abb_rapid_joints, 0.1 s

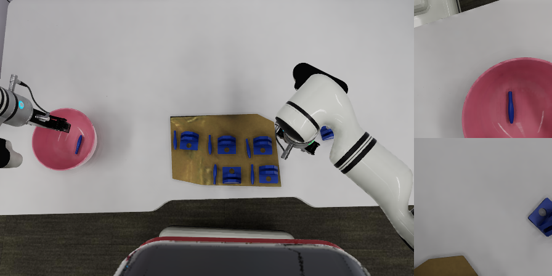R joints 38 122 -115 -68 17 89 77, 298 -152 78, 6 -16 -99, -51 -85 10, 35. L joints -38 -69 142 59 -93 -54 -174, 325 376 119, 4 -9 -99, 21 98 -9, 22. Camera 143 7 861, 21 5 -98, 1 -100 -5
T_ROB_R: MoveAbsJ [38.4,121.7,-115.0,-67.6,17.3,89.1,76.7], vmax, fine, tool0;
T_ROB_R: g_MoveTo 34.6;
T_ROB_L: MoveAbsJ [-37.9,-69.3,142.3,59.2,-93.3,-53.9,-173.7], vmax, fine, tool0;
T_ROB_L: g_MoveTo 22.2;

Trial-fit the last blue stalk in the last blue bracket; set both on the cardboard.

T_ROB_R: MoveAbsJ [42.1,122.9,-114.4,-61.2,13.7,89.5,99.8], vmax, fine, tool0;
T_ROB_R: g_MoveTo 39.4;
T_ROB_L: g_MoveTo 22.6;
